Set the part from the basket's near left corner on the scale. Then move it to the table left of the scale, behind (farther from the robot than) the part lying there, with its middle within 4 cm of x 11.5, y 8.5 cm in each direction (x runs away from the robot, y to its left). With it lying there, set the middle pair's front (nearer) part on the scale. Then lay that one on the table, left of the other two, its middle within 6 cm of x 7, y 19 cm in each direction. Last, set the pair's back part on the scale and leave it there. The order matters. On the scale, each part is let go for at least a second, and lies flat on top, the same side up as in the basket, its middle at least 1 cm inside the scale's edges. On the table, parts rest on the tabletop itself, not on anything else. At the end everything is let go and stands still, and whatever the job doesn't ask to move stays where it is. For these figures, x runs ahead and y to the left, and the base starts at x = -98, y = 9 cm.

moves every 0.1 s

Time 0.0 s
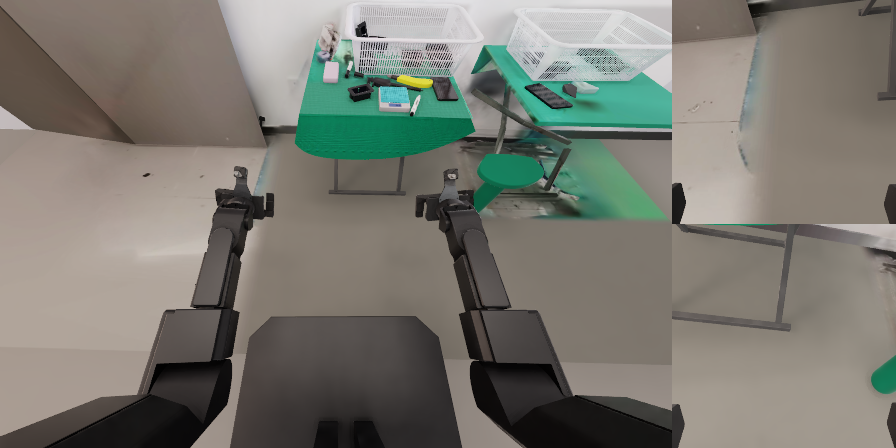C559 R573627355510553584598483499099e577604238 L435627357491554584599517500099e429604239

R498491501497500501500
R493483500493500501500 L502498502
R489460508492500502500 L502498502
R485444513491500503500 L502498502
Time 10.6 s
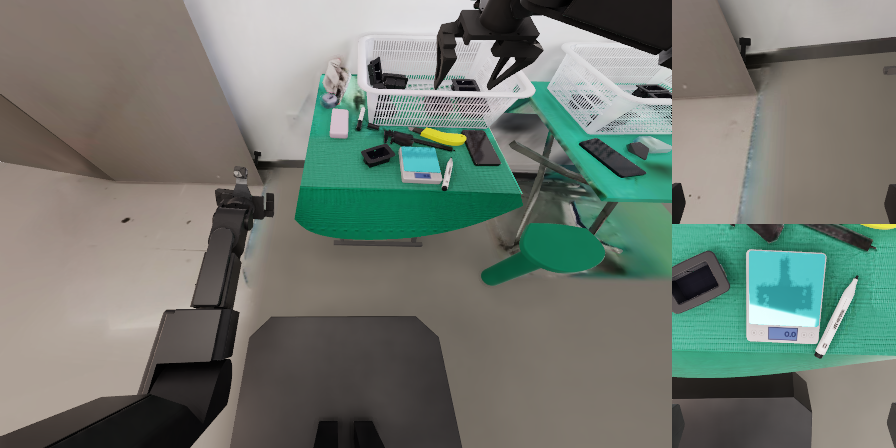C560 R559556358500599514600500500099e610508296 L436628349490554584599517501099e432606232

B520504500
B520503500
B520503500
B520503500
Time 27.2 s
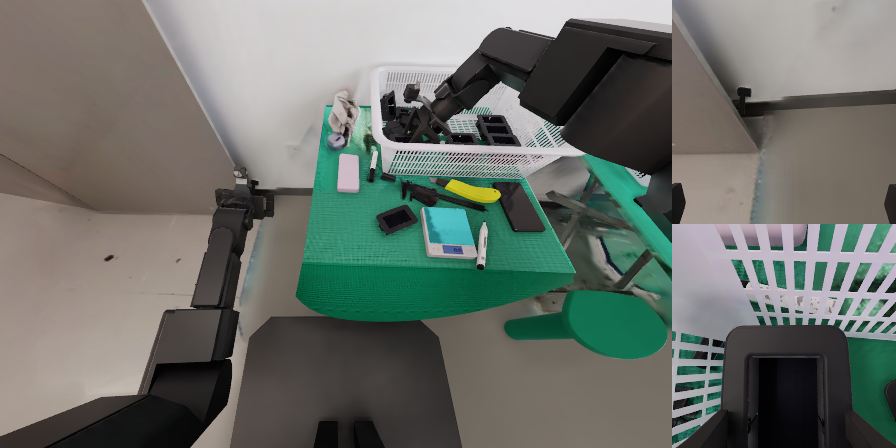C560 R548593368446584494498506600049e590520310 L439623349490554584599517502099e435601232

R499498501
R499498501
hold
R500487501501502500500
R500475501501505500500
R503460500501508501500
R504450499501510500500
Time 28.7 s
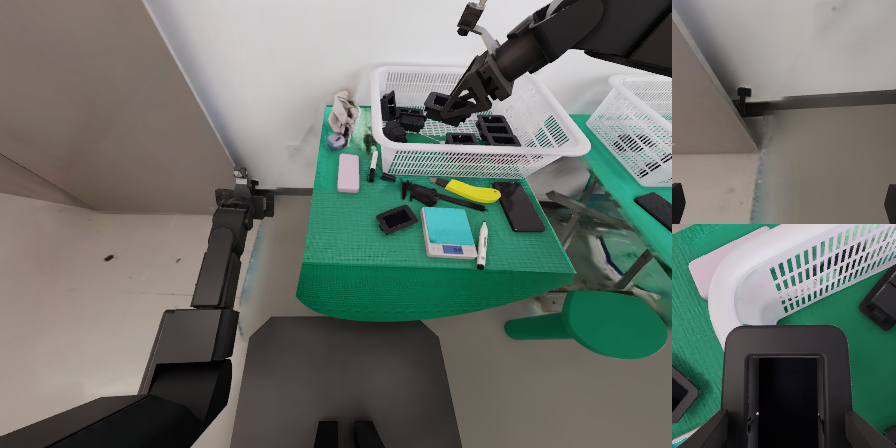C560 R557558352452584524550504587049e629503282 L439623349490554584599517502099e435601232

R504498465500509502500
R508506460499508501500
R509509459498509500500
R508509460499510500500
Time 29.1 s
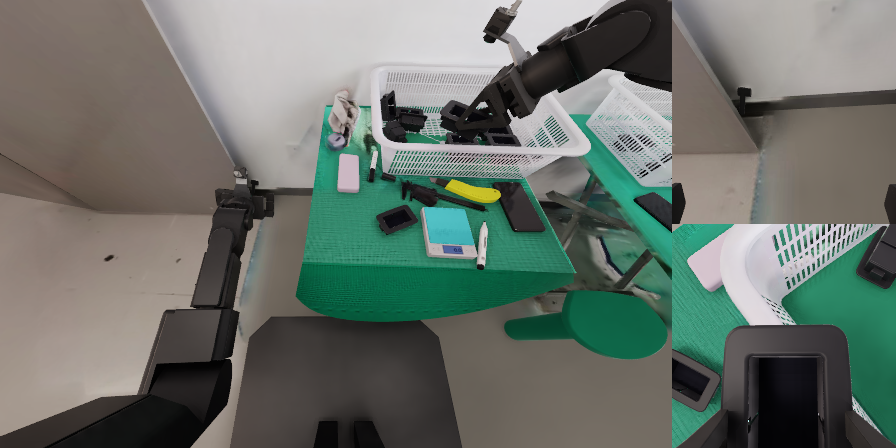C560 R562557340456584533565504576049e637504270 L439623349490554584599517502099e435601232

R504509463499507500500
R506514463498509500500
R507517464499513500500
R505515469498507500500
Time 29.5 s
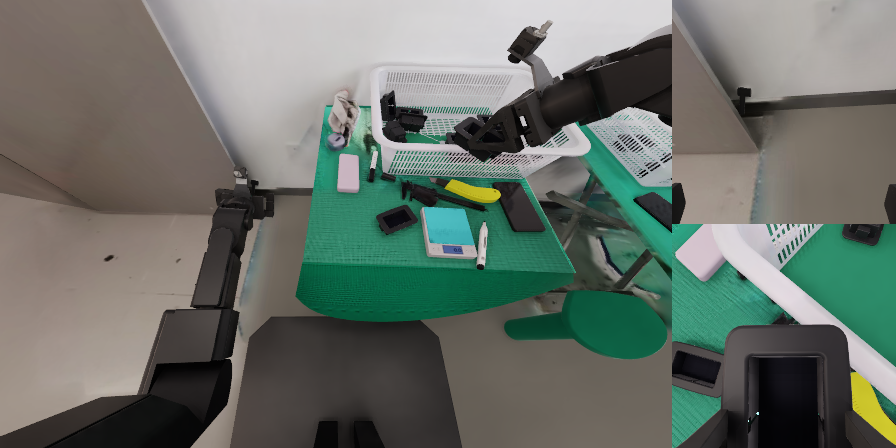C560 R566560329462583541577504563049e642505261 L439623349490554584599517502099e435601232

R502521470498505500500
R505526474499510500500
R505527471496506500500
R502530475497502500500e504513493
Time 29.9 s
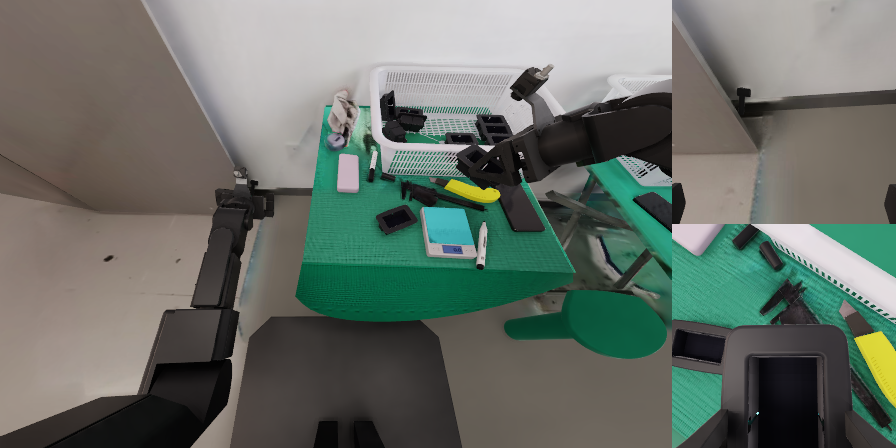C560 R568567321466583544583505555049e644507256 L439623349490554584599517502099e435601232

R504534483499503499500e502516496
R504541478497504500500
R502537485498503500500
R502540488497502500500
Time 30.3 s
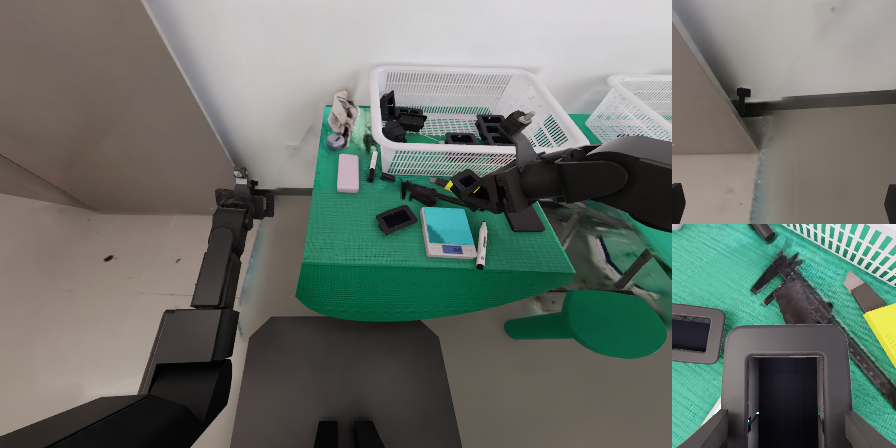C560 R569578317468582547586504551049e645512256 L439623349490554584599517502099e435601232

R501541490497503500500
R502530494497502499500
R497525496
R497523499500500499500
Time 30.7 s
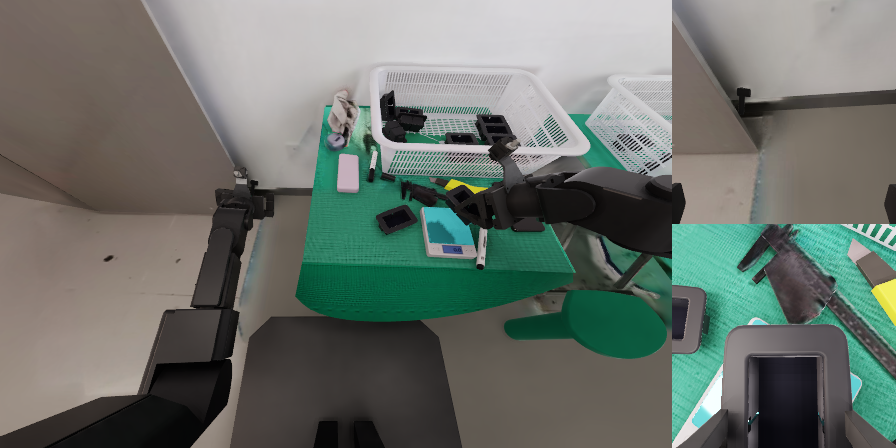C560 R571589315470583548588504548049e644515257 L439623349490554584599517502099e435601232

R497526496
R496522496498500500500
R497516498
R498515497
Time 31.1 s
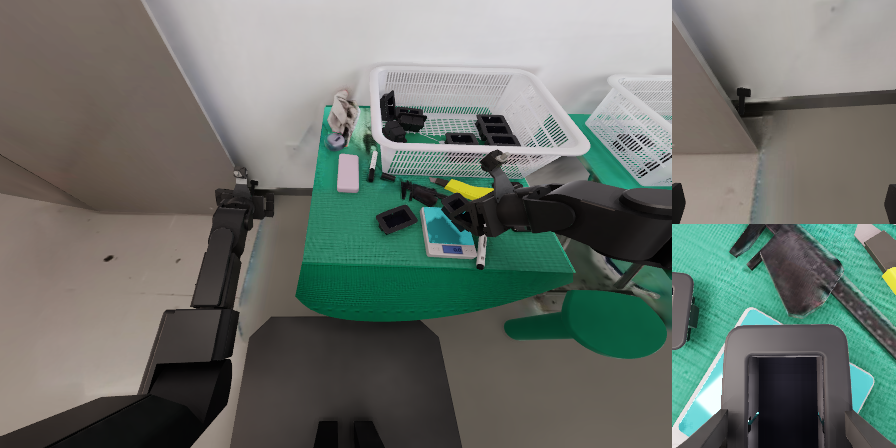C560 R570594314470583548588505546049e643518259 L439623349490554584599517502099e435601232

R497514498
R496515498
R496515498
R497516498
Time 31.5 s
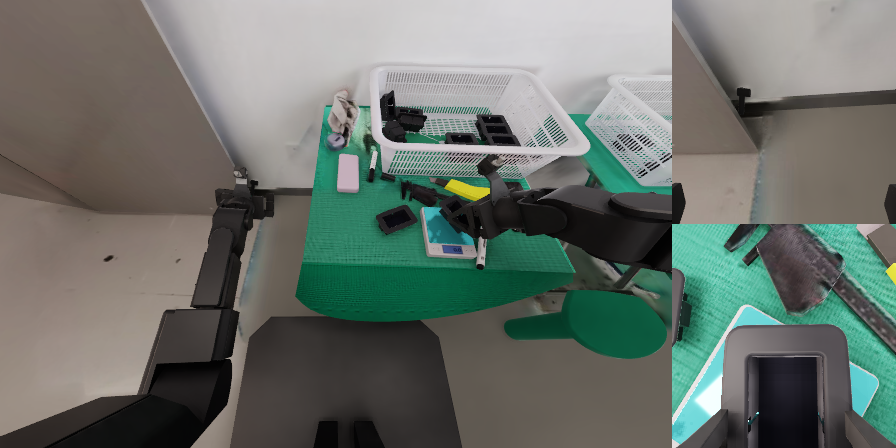C560 R571597315471583548589505546049e643519260 L439623349490554584599517502099e435601232

R497513497
R497510497
R496508498
R496507498
R496507497
R496507497e499508501
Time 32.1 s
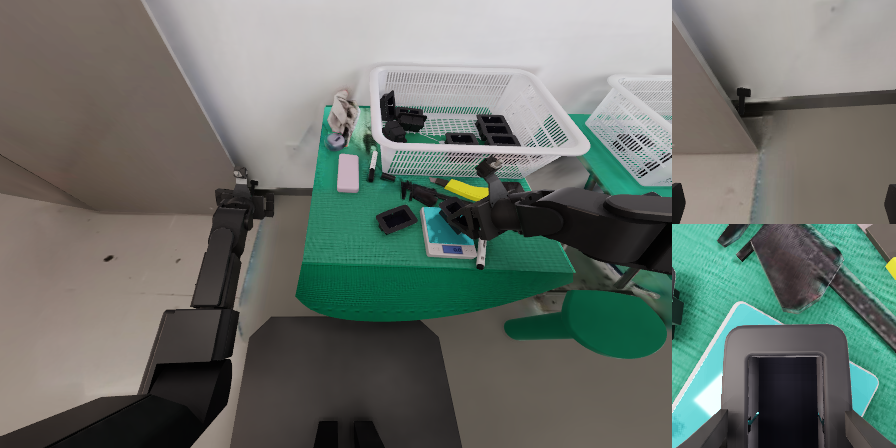C560 R571598315471583548589504546049e643520261 L439623349490554584599517502099e435601232

R495507497
R496506498
R496503501
R496504500
R496504500
R496504500
R496504500
R496504500
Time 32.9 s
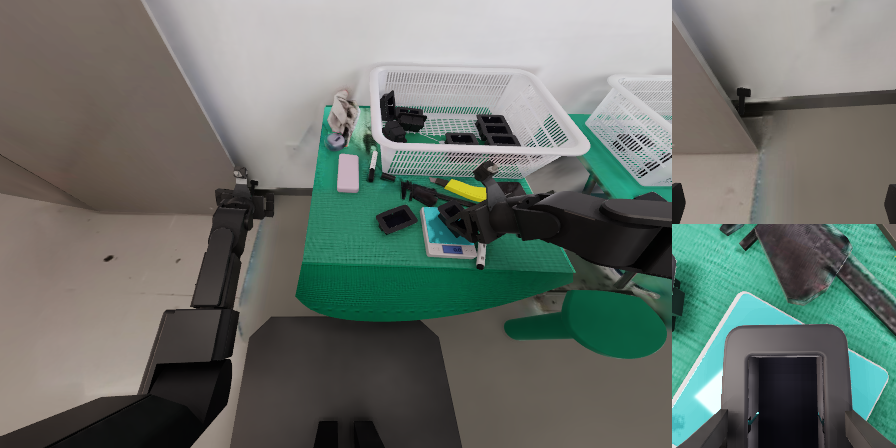C560 R571600313471584547588505547049e643521260 L439623349490554584599517502099e435601232

R497504500
R499502500
hold
hold
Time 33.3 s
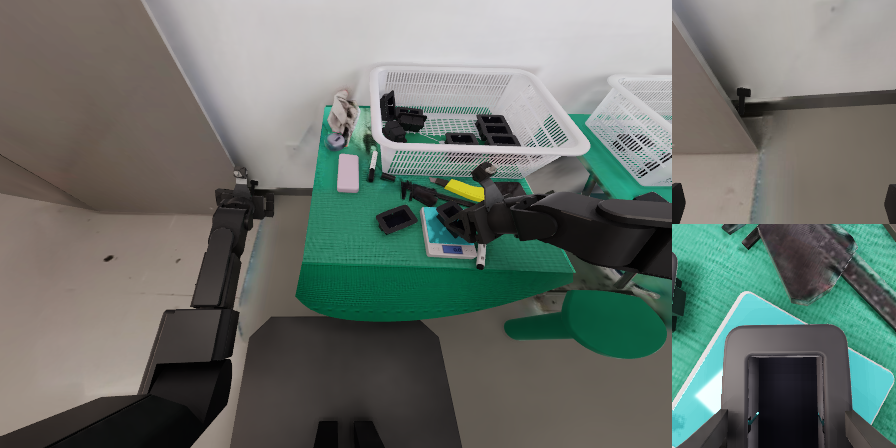C560 R570600313471584546588505547049e642522261 L439623349490554584599517502099e435601232

R499501500500500500527
R500501500500500500527
R499501500499500500516
hold
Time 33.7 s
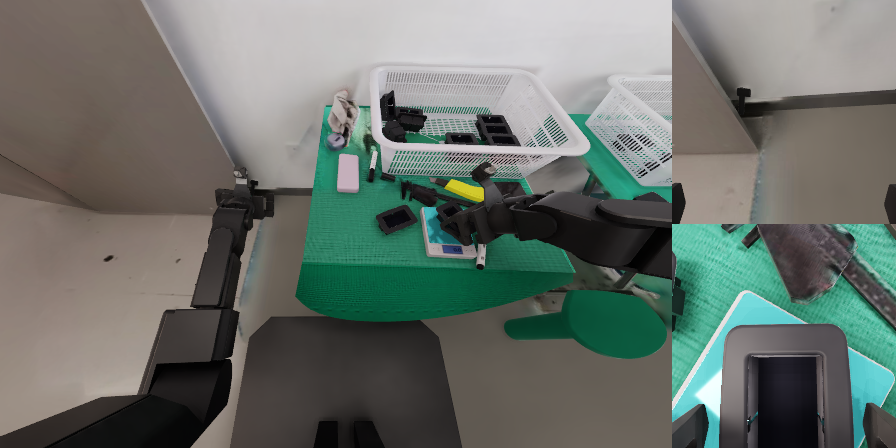C560 R570600313471584546588505547075e642522261 L439623349490554584599517502099e435601232

hold
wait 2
R501492499503500501500
R501483499505500501500
R505483494507500501500
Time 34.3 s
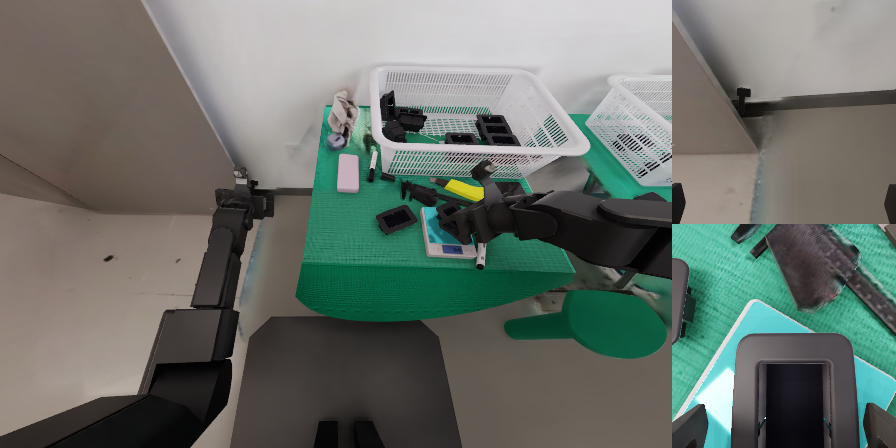C560 R569598314469582549588504548075e643521260 L439623349490554584599517502099e435601232

R507486490508500502500
R511493487506502501500
R508498487504501500500
R506497487503500501500
